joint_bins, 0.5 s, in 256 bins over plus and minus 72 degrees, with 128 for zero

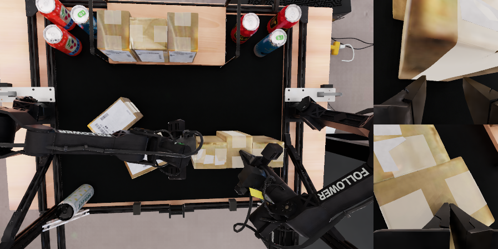R joints 50 97 73 -76 39 72, -131 -206 154, 52 40 -76, 84 -39 37, 0. L joints -13 117 79 -13 7 -22, -136 -45 89, -26 -60 -76, -94 0 33, 34. Camera 6 6 751, -8 -7 -99, 0 -100 7

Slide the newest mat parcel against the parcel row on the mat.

127 128 135 122 128 128 0 127 123 120 130 128 128 111
